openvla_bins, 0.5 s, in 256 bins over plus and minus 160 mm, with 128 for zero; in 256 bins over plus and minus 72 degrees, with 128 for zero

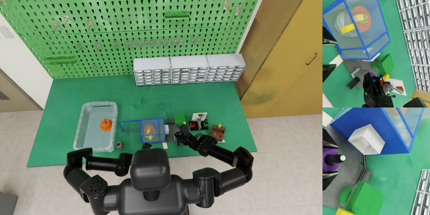R 126 205 1426, -47 -17 86, 78 -53 32, 35. L -55 278 1252, 36 -33 87, 90 36 -23, 30. Camera 1425, -1 -53 -85

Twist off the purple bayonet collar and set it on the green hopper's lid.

128 128 129 128 117 111 46 128 128 128 128 128 128 71
